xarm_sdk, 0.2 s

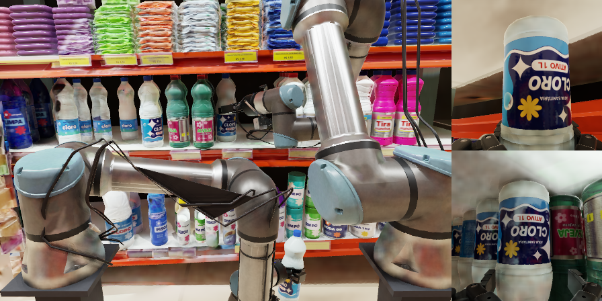R 637 27 719, 72 66 -20, -68 74 0, 88. L 436 -195 184, 73 -60 -32, 64 77 3, 73. Camera -562 -4 861, 97 4 -24, 3 -100 -3
right.set_servo_cartesian([637.3, 27.3, 719.3, 179.9, 78.4, -137.6])
right.set_gripper_position(850)
left.set_servo_cartesian([436.5, -195.1, 183.9, 175.1, 71.1, 135.5])
left.set_gripper_position(704)

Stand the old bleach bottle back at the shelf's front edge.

right.set_servo_cartesian([533.9, 10.2, 722.7, 179.9, 75.2, -136.1])
left.set_servo_cartesian([416.3, -177.3, 293.6, 172.2, 54.1, 138.2])
left.set_gripper_position(319)
